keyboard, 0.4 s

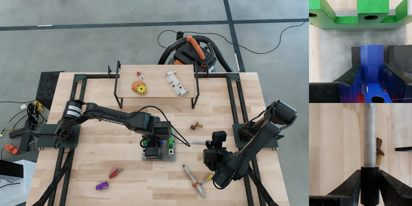R 240 954 232, -34 69 64, 4 -66 75, 20. L -9 953 246, 26 96 -6, -5 -5 -100, 24. Camera 1042, -2 90 43, 100 2 0

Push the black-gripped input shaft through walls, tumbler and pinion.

R> a47 r1 w3 x12 L> x13
